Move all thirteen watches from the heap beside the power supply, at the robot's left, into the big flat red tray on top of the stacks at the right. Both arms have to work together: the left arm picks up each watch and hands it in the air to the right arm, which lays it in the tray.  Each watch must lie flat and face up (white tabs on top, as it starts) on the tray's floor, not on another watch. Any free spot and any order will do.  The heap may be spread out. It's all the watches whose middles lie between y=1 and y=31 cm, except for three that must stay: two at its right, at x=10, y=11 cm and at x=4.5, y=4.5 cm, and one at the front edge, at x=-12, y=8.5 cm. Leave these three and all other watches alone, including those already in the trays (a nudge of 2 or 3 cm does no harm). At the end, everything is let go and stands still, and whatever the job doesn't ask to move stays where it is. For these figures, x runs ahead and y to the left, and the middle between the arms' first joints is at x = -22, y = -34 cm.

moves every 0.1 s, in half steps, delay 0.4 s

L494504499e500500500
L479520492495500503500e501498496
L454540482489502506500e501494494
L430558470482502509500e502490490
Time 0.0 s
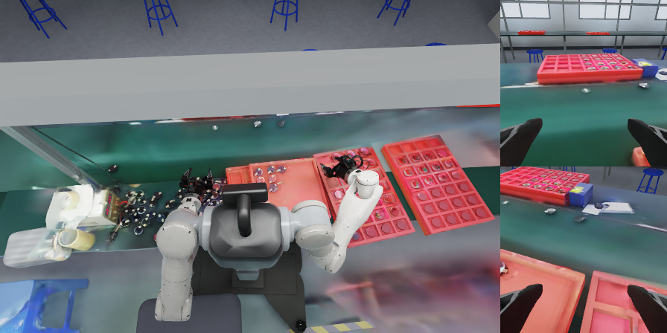C563 R593768395464557574590500543083e575760287 L442771386507526596600499493083e437746245

L406570456480500509500e502488486
L388576439476498508500e505484485
L371574420472496508500e505482483
L362566400473496506500e505480481
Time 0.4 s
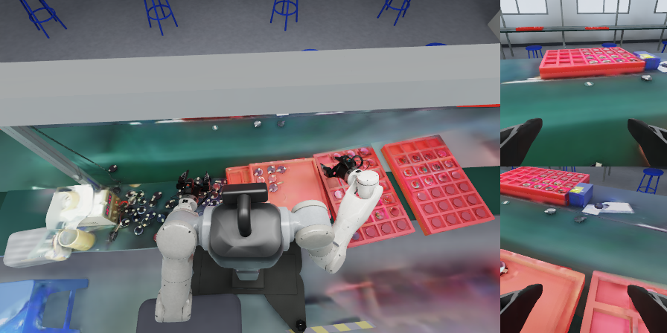C563 R593768395464557574590500543083e575760287 L436776384508531595600502491083e437746244

L355554383471492503500e505478481
L356538367471490501500e505476481
L363518358476488500500e505476481
L374502353478486498500e507476481
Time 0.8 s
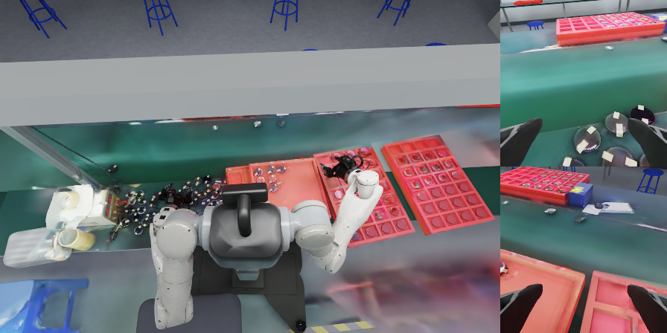C563 R593768395464557574590500543083e575760287 L413790370506547588599505490083e437743241

L392486356480486497500e505478483
L408472367485486495500e505480485
L428466383488488496500e504482487
L445466402492490497500e504484488
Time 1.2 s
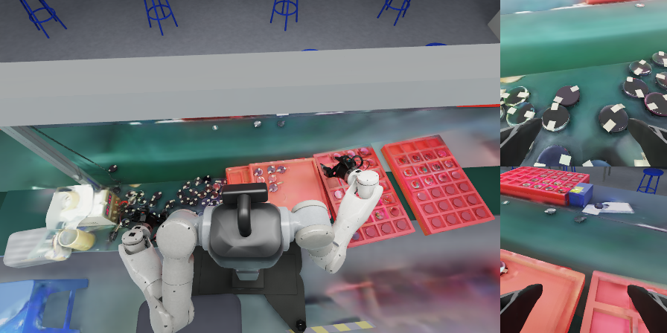C563 R593768395464557574590500543083e575760287 L385795344501562578600504495083e438738238

L463472427494492497500e503488492
L479484456496494497500e503494496
L491494480e502498498
L497500493
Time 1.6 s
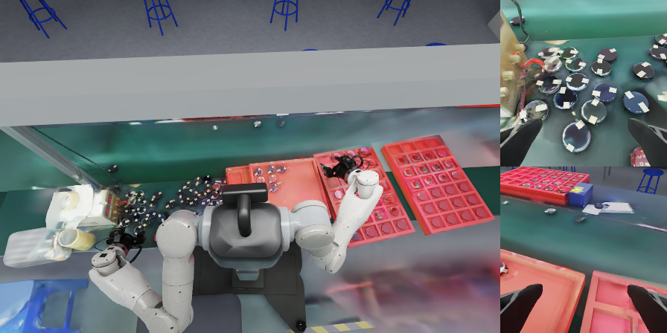C563 R593768395464557574590500543083e575760287 L367788316497570572600501503083e439734235

hold
hold
hold
hold
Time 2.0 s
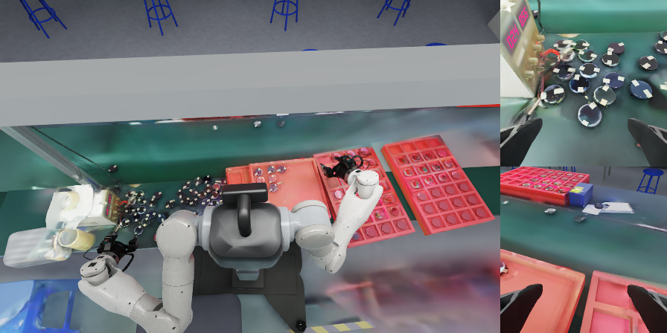C563 R593768395464557574590500543083e575760287 L364786311496571571600500505083e439733234

L502528511500498500475
L502552523500500500475
L507558530502500498486
L501534518
L504526515
L501528516
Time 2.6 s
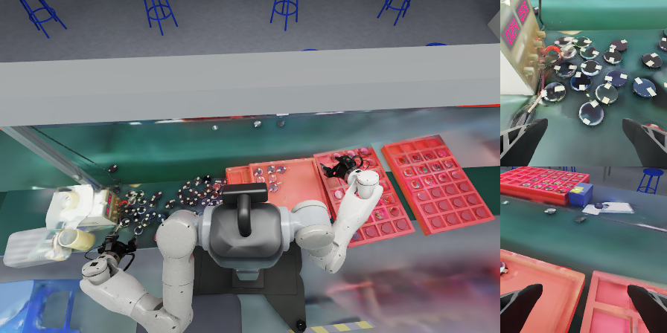C563 R593768395464557574590500543083e575760287 L364790312496571570600500506066e439734235

L503528519
L500522514
L500518510
L500516510
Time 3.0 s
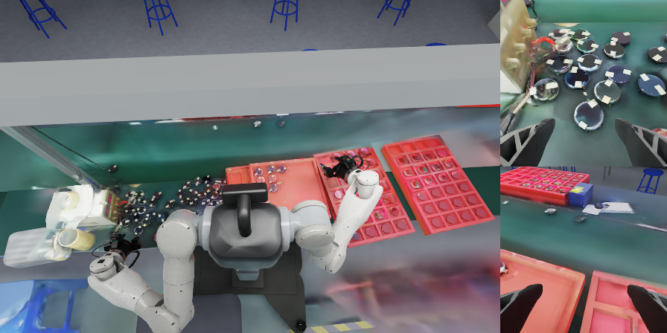C563 R593768395464557574590500543083e575760287 L365798316496571571600500506058e439738237

L500514510
L500512510
L501512508
L501510508
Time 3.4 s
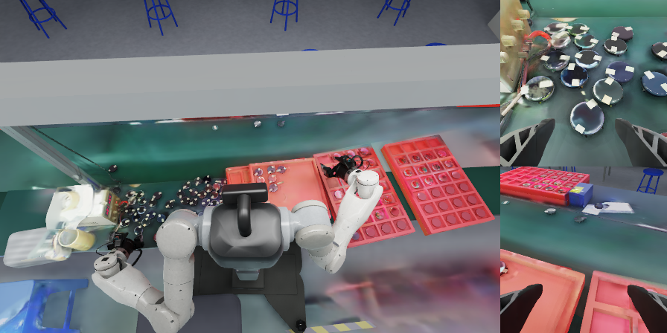C563 R593768395464557574590500543083e575760287 L365802318496571571600500506058e438740239

L499506506
L499502504
hold
hold
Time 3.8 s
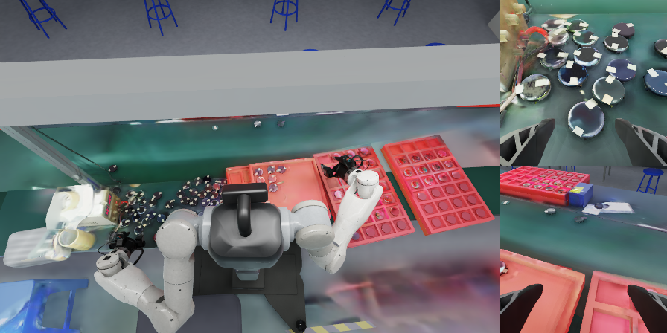C563 R593768395464557574590500543083e575760287 L366805319496571571600500506058e438741240

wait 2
L499504504500502500493
L499510506500500500493
L499514506
L501516504
L501514504
